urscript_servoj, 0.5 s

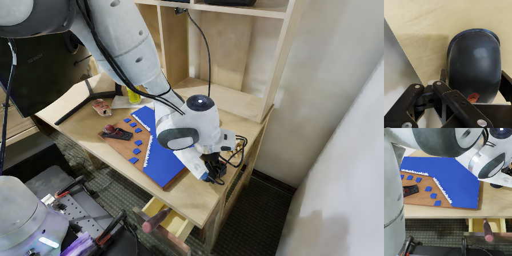R joints -29 28 1 -133 17 173 -27, 489 -280 18, 20 -7 -98, 33 94 0, 65. Camera 82 -477 616, 61 44 -65, 58 -82 -1
servoj([-0.5103, 0.4914, 0.0207, -2.3171, 0.3025, 3.0204, -0.4787])
rq_move(66)

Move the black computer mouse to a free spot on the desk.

servoj([-0.6058, 0.4042, 0.0887, -2.3455, 0.2834, 2.9388, -0.6893])
rq_move(182)
